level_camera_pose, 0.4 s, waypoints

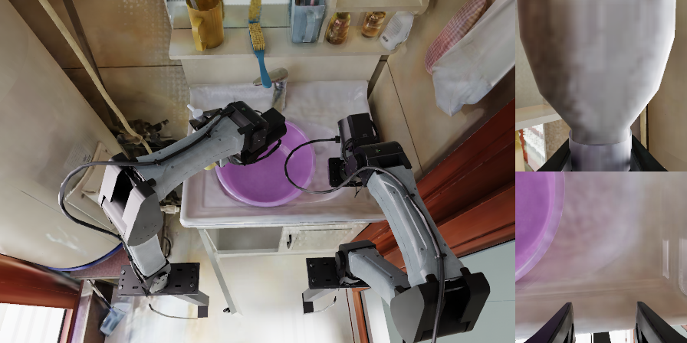R 214 697 345, 6 94 34, 100 -6 0, 40. L -145 595 444, -67 34 66, -71 -3 -70, 31. Camera 847, -1 89 46, 100 1 0
R553674336506594534600494500040 L464649361433534566429497430031

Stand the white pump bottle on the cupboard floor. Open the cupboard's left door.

R562665341506590544599499489041 L473650348446538575419502441000
